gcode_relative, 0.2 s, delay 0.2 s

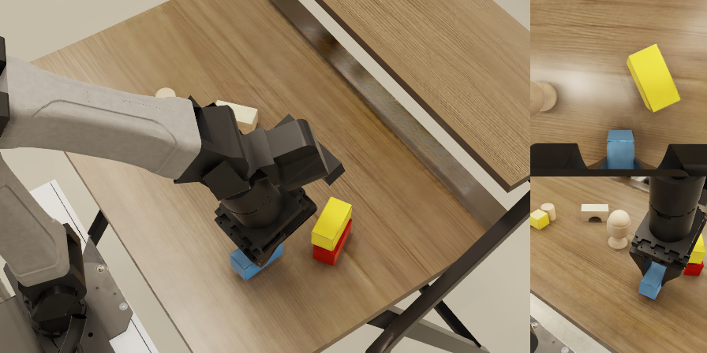R 238 -78 38, 34 4 -94, 10 -99 0, 27. Camera -8 -486 900, 31 47 -82, 84 -55 0

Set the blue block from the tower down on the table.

G91 G1 X0.2 Y0.0 Z0.7 A0.0 B0.0 C0.0 S0.0
